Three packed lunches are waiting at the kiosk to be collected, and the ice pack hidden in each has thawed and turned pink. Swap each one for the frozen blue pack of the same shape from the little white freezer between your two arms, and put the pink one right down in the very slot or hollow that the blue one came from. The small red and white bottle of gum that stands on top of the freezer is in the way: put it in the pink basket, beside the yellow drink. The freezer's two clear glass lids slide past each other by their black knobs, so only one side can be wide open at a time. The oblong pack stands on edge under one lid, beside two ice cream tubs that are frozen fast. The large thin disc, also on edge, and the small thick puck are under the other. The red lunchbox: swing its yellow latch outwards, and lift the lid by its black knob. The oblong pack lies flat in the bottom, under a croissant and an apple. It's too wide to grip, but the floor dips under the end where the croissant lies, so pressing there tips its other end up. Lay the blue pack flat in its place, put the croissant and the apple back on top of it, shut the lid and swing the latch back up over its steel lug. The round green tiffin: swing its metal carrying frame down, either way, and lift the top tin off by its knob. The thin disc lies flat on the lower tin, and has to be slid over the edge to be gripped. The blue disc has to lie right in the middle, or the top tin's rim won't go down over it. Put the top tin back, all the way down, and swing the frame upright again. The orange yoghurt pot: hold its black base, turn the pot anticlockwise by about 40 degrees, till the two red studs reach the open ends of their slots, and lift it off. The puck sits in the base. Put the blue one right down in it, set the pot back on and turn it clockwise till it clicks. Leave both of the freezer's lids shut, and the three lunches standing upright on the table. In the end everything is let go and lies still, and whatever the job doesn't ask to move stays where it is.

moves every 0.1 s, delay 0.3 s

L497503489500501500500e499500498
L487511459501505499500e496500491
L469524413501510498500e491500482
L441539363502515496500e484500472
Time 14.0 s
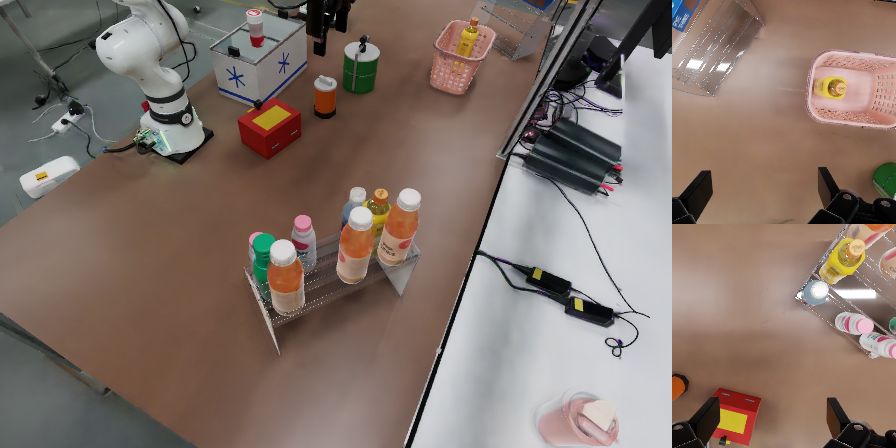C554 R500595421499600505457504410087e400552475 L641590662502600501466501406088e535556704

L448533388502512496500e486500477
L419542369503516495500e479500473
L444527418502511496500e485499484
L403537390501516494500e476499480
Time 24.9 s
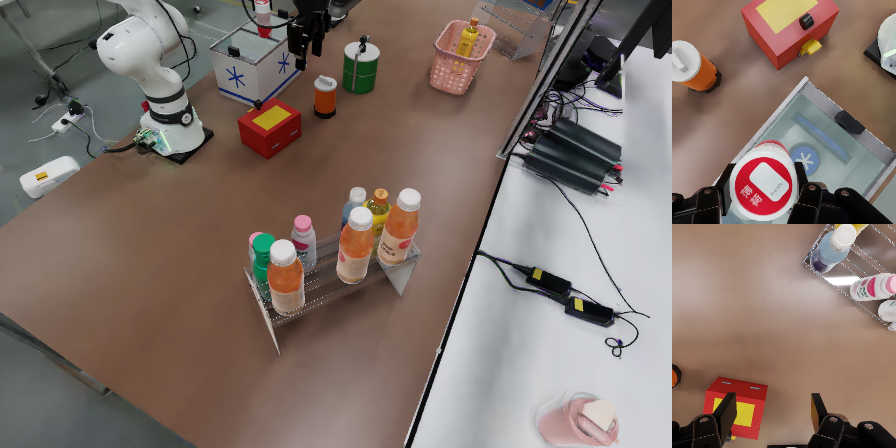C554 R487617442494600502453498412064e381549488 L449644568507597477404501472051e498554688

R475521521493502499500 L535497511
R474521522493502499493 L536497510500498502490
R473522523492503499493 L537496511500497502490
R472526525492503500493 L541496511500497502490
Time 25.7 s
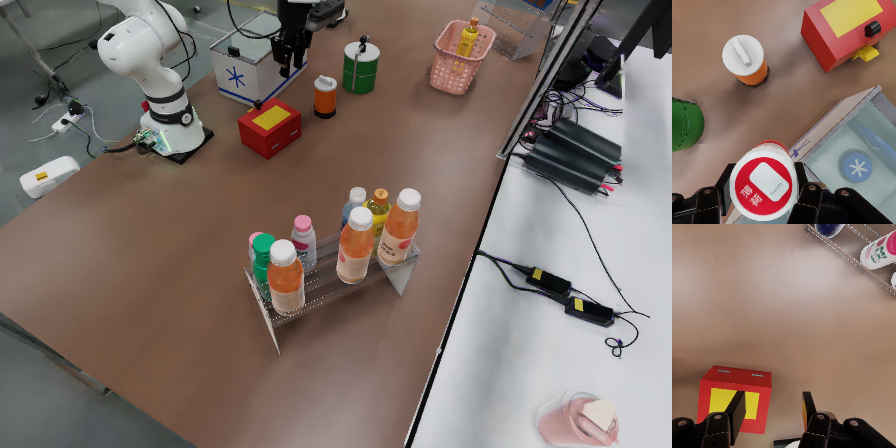C554 R475632458490599496450492414049e368550496 L473644574510597480408502462051e498550700

R477520520493502499500 L532496507500498503490
R477521522493502498493 L533495507500498503490
R476522523494503498493 L534495508499498503490
R474525526494503498494 L539495508499498502490
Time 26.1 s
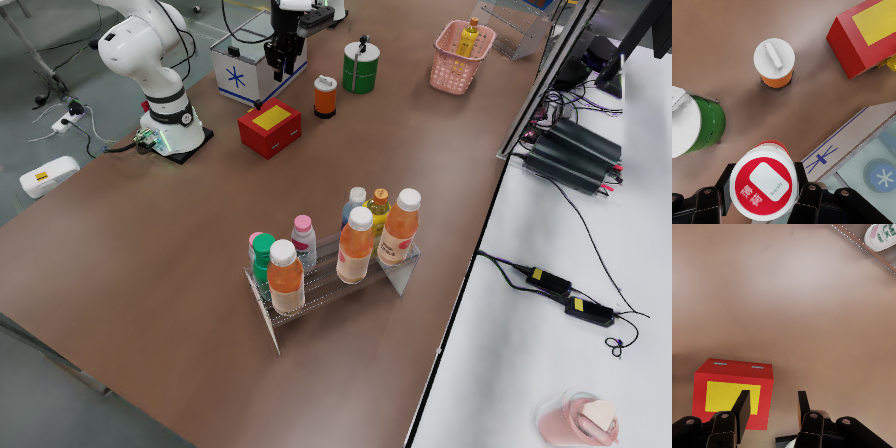C554 R470639464488599494449488415042e364551499 L484644576512597480410502457051e498549704

R478520522495503498500 L532496507
R478521524495503498492 L533496507499498502490
R478522526496503497492 L533496507499498503490
R477526530496503497493 L538495507500497503490
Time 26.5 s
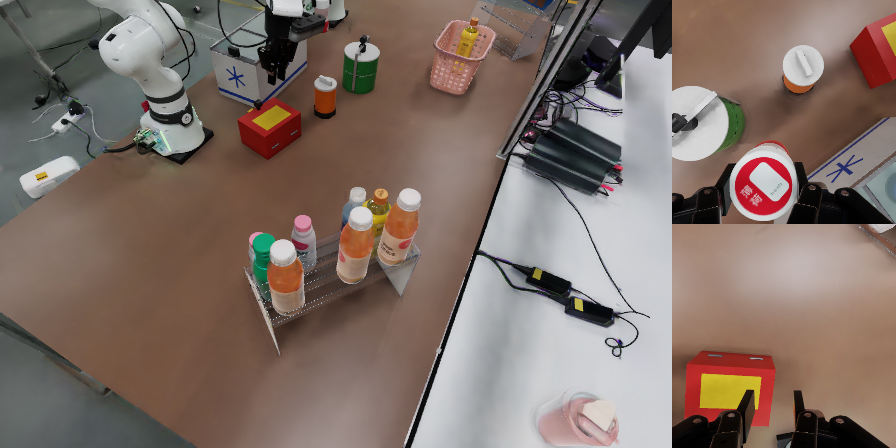C554 R464648472486598489448483417035e358553502 L497643579513597481412502452051e498549708

R480521525497503497500 L531495505500499503490
R479522526497503497493 L533495505499499503490
R479522527497503497493 L533496505499498503490
R477525530497503497493 L538497506499498503490
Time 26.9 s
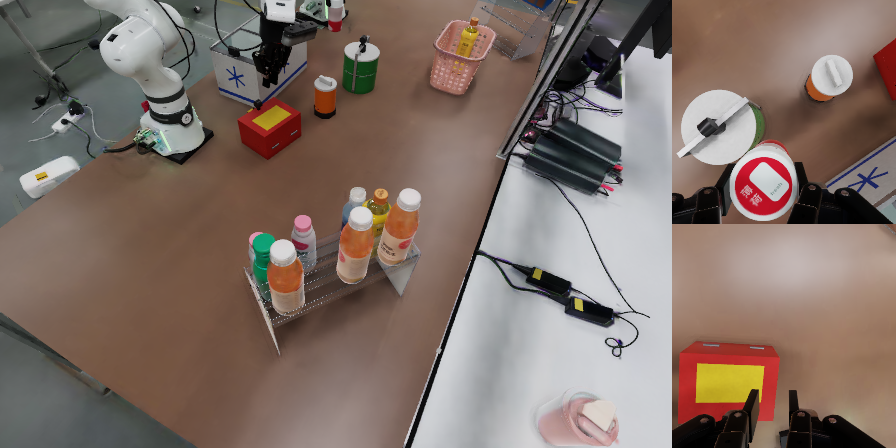C554 R459654478484598486447479418027e355554503 L508643581514597482415503447051e498548710

R481520524497503497500 L530497504499499503490
R480522524497503497492 L532497504499499503490
R480523525497503497492 L533497504499498503490
R478526528497504497493 L538497504499498503490
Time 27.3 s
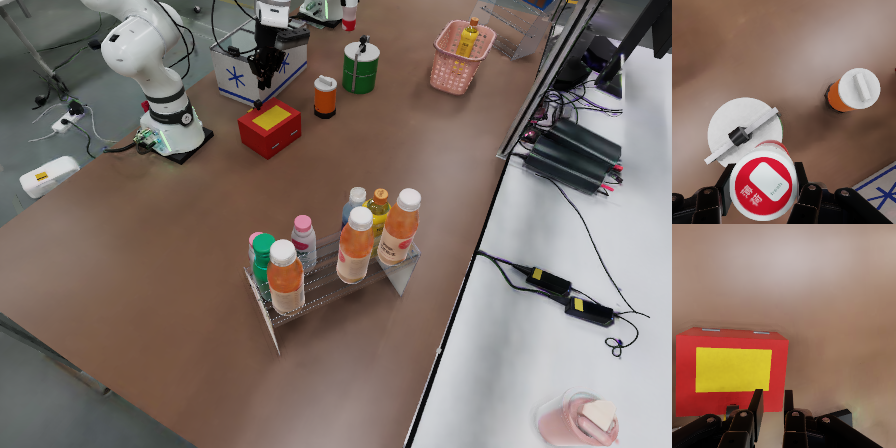C554 R453662486482597483446476420020e352556504 L520643583515597482418502443051e499548711

R482521522497503497500 L531497503
R482522522497503497488 L532497502499499503490
R482525523497503497488 L534498501499498503490
R480529526497503497489 L538499501499497503490
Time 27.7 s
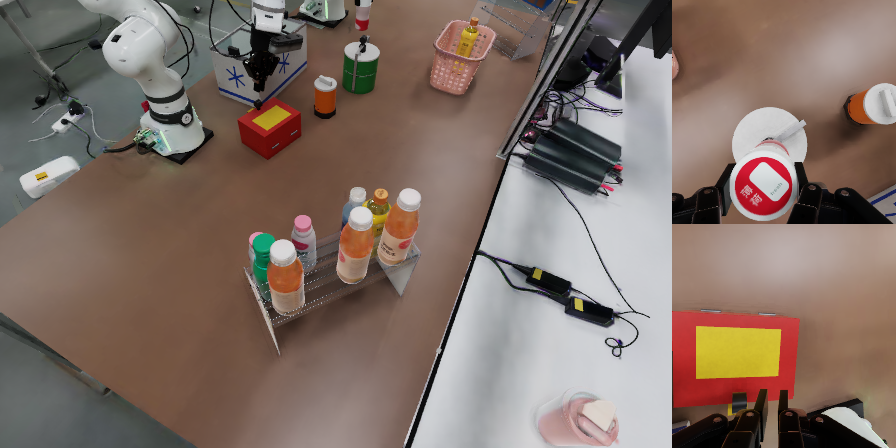C554 R447670494481596481444473421012e350556505 L532643585516597483421502438051e500548711

R483524521497503497500 L531499499
R485528520497503498500 L533500497499499502490
R486533520498503499500 L535501496499499502490
R485539523499503500500 L541502495500498502490
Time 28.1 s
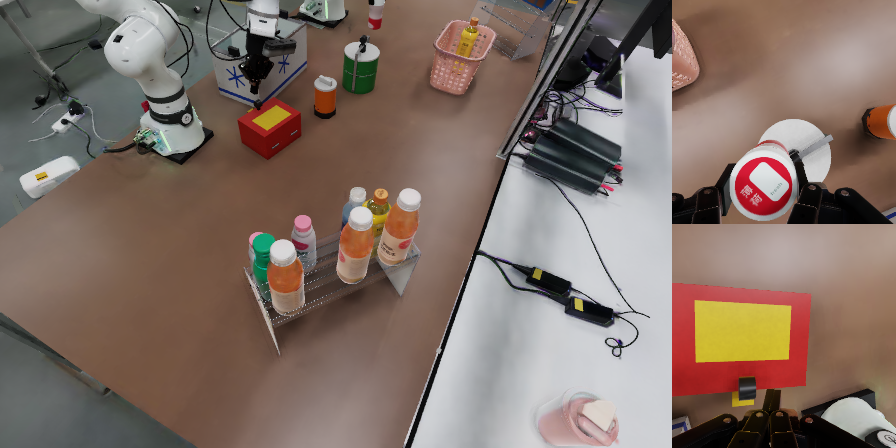C554 R441678501481596478443470424000e349557505 L545642588517597484426502433051e502548711

R487535521 L535503493
R491525516 L539504491500499502490
R496514511 L542504489500499502490
R499507507 L547505488500498502490
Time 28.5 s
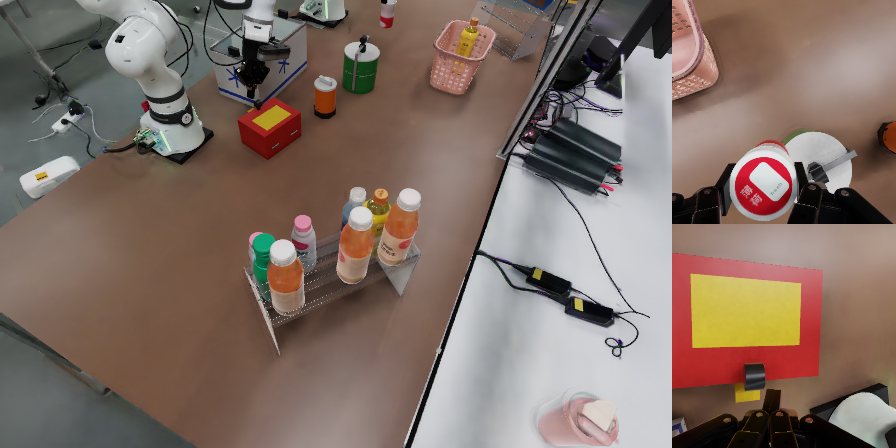C554 R438685505482595475442469425000e349557505 L554642591518597484429501430051e503548711

R500504506 L540504487
R500503506 L542505487500500501490
R500503506 L544505487501499501490
R500503505 L550505488501498501490
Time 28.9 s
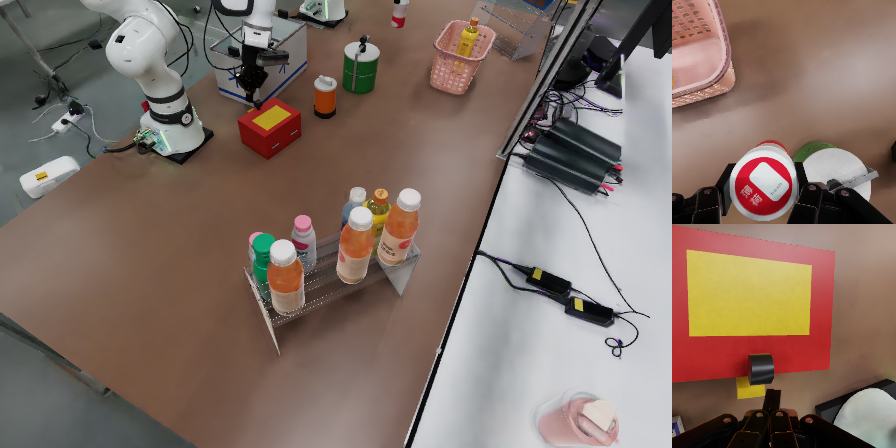C554 R436689507480595475442468425000e354555505 L566643593518597485434500425051e506548709

R499502503e499502505 L542504488
R499502502e499502505 L544505488501499501490
L546506489501499501490
R501500497 L551506490501499501490
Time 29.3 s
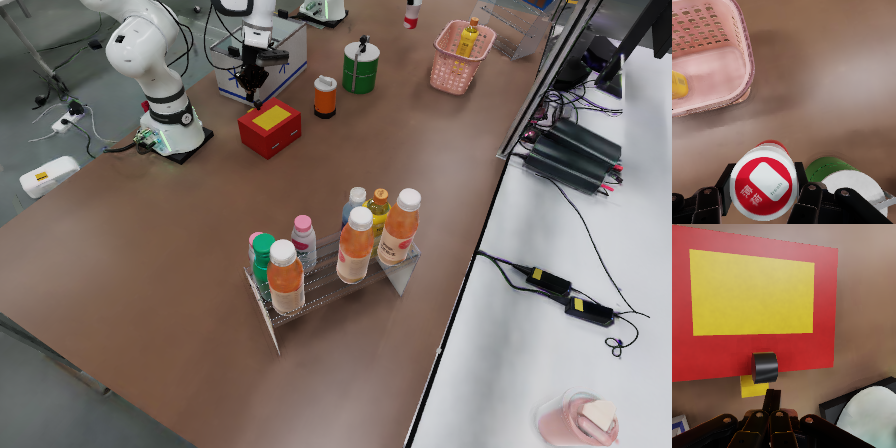C554 R436689508480595476440469426000e354555505 L576643593518597485437500422051e510549706

R502499496 L543506490
R502499497 L545507489502499501490
R501499498 L546508489502499501490
L551508489502498501490
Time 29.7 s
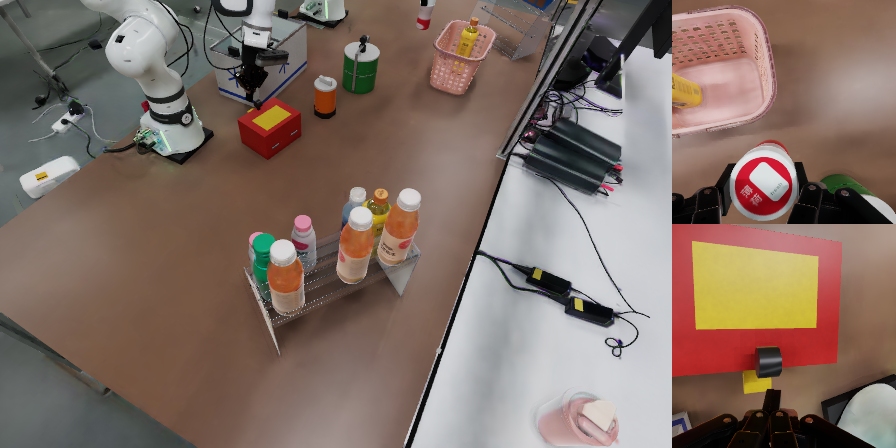C554 R436690509480595476440469426000e354555506 L590644594519597486442499419051e515550703

L543508490
L546509490502499501490
L547509491502498501490
L550509491502498501490
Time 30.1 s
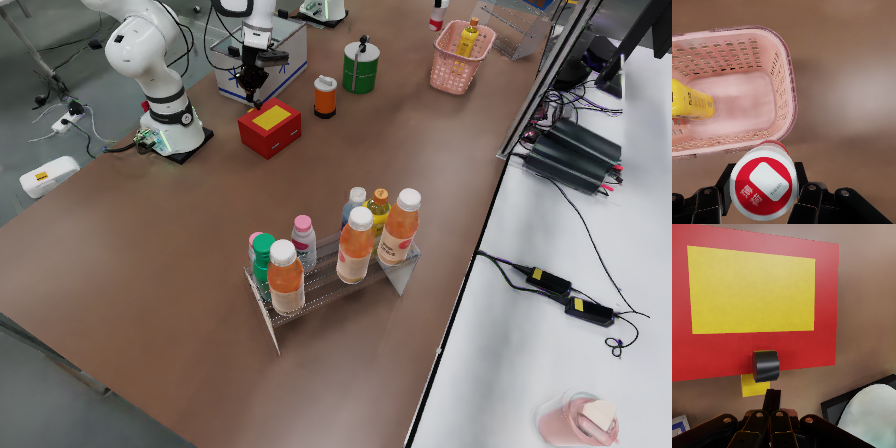C554 R436690508480595476440469426000e354555506 L600644594519597486446499416051e520552699

L544508491503499501490
L541509491503499501490
L536509490
L532508491502501501490
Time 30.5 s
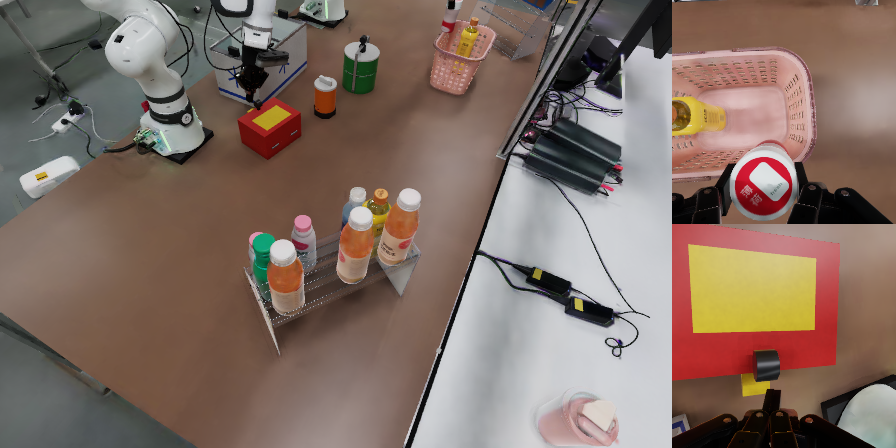C554 R436690509480595476440469426000e354555506 L614645595520597487451498413051e526555695

L529508491502501501490
L525507492
L522507492503502501490
Re495503505 L519507492503502501490
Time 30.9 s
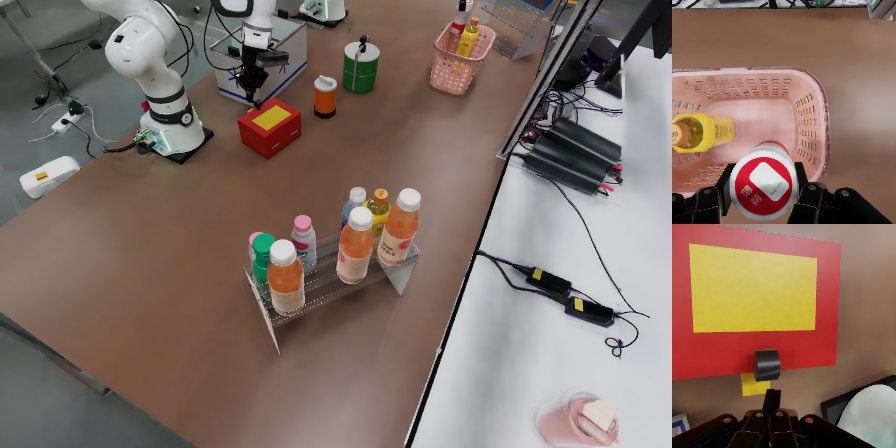C554 R436690509480595476441469426000e354555506 L622646594520597488454498411051e530558692

Re495503505 L518507492503502501490
R501499499 L518507492502502501490
R501498498 L518508493502502501490
L516508493502502501490
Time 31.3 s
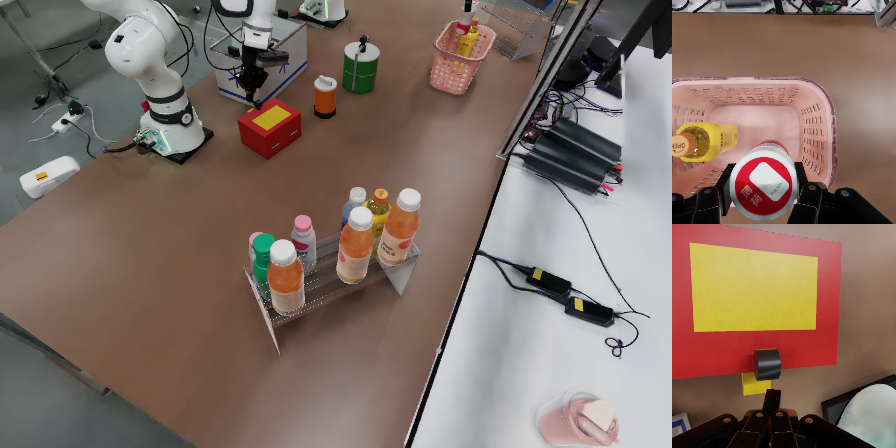C554 R436690509480595477440470426000e354555507 L625647594520597489456499410051e533559691

L512508493502503501490
L509507493502503501490
R498500500 L507507493502504501490
R498500500 L507506493502504501490
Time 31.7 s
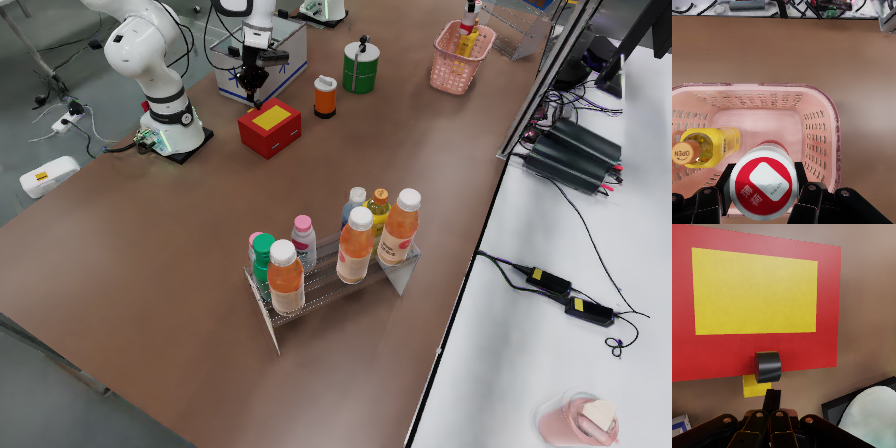C554 R436690509481595476440470426000e353556508 L628647595520597489457499410051e534560690

R498500499 L507506493502504501490
L507505492502503500490
L506503492
L503500494
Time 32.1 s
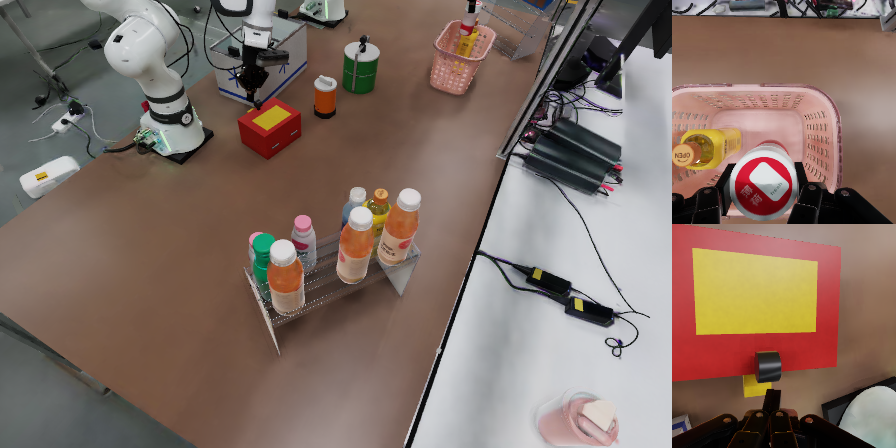C554 R436690509481595476440470426000e353556508 L629647595520597489456499410051e535561689

L500498497
L499497500
L499497502
L499498503
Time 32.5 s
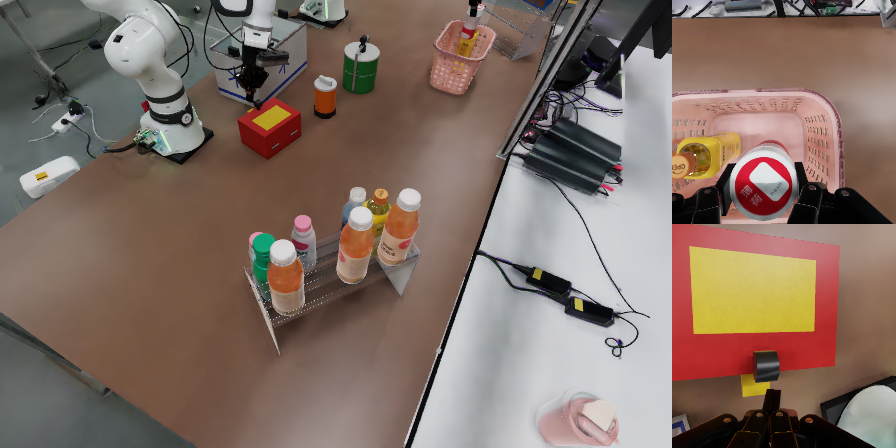C554 R436690508480595476440469426000e353556508 L630649592519598490454500411051e537563687

L498499503
L498499503
L498499503
L498499503
L498499503
L498499503
R499503501 L497514502
R498505502 L496529502
R498507502 L496539501
R497516502 L498547499
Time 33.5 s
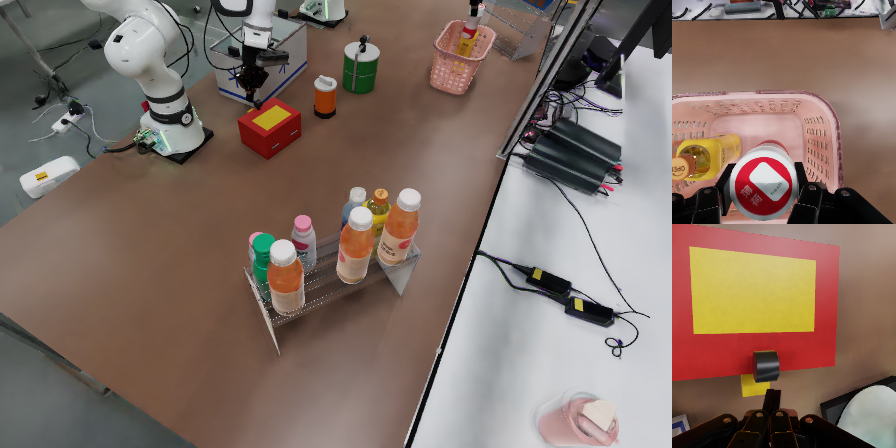C554 R436690508480595476440469426000e353556508 L631649592520598490454500411051e537563686

R497525502 L500551497
R498530502 L502550496
R498530503 L504552495
R498527506 L505553494499497499490
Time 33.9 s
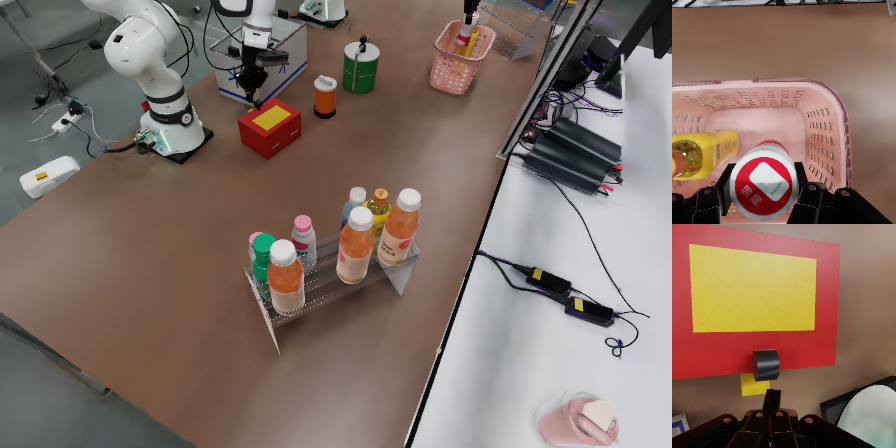C554 R436690508481595476441469426000e353556508 L629658594519598491453501412051e537564686

R498523508502503501500 L505550494499497499490
R499519509501503501500 L505551494498497499490
R499517508 L504551494498497499490
R499515507 L504549494498497499490
